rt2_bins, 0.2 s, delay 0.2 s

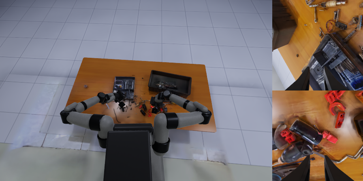R 330 -178 99, 1 0 -100, 27 96 0, 18. L 403 93 140, 33 -64 -69, -34 60 -72, 18. Camera -160 -28 1261, 48 2 -87, -1 -100 -2

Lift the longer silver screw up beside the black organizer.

0 122 121 125 128 128 125 200 130 125 128 126 123 122 204
